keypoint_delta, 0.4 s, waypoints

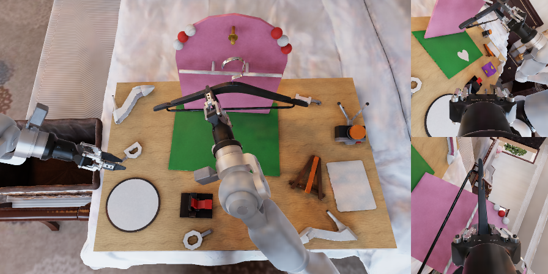R -4 652 426, -21 13 97, -42 -91 3, 27. L -252 746 258, 79 61 -5, 44 -63 -64, 51. Camera 1077, -2 91 41, 100 2 0

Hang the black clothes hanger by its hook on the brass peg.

R493497512505491501519520503 L500501500501497495496503501
